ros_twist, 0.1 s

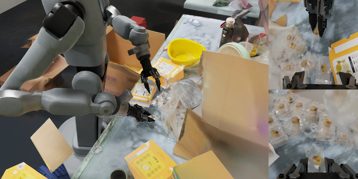R 320 -172 10, 69 32 -65, 41 -91 -2, 31. L 326 -36 65, 33 -59 -74, -73 35 -59, 69. Camera 302 -940 909, -7 73 -68, 100 8 -1

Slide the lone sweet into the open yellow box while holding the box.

right_twist: {linear: {x: -0.015, y: 0.020, z: 0.024}, angular: {x: 0.00, y: 0.02, z: 0.74}}
right_gripper: {position: 0.027}
left_twist: {linear: {x: 0.000, y: 0.000, z: 0.000}, angular: {x: 0.00, y: 0.00, z: 0.00}}
left_gripper: {position: 0.068}
